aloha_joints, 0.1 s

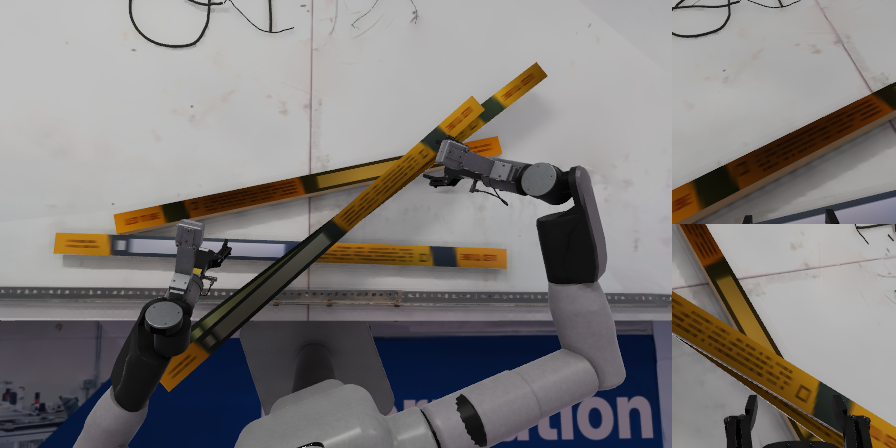R joints -22 80 31 -92 27 26 65, 443 -439 216, 52 35 -78, 75 -62 22, 70. L joints -29 38 38 -122 -92 68 55, 450 96 139, 58 -27 -77, -52 -85 -9, 70. Camera 305 -100 1085, 9 -10 -99, -34 -94 6
[-0.511, 0.671, 0.663, -2.126, -1.608, 1.189, 0.965, 1.00, -0.377, 1.391, 0.535, -1.606, 0.465, 0.461, 1.138, 1.00]

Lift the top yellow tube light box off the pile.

[-0.756, 0.677, 0.873, -2.082, -1.877, 1.187, 1.115, 1.00, -0.589, 1.669, 0.530, -1.464, 0.625, 0.267, 1.074, 1.00]
